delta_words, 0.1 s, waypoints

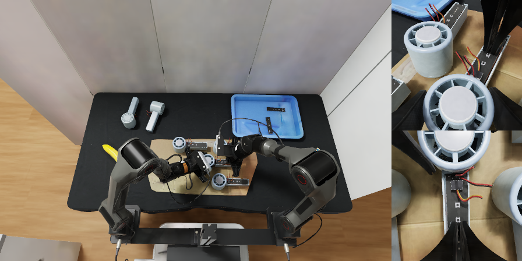R 139 961 349, -25 97 4, 4 -3 100, 0. L 54 965 353, 75 52 40, 47 0 -88, 59. Camera 1013, 0 89 46, 100 0 0

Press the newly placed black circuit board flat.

R up 10 tipnear 1 L right 0 tipaway 0 close 41
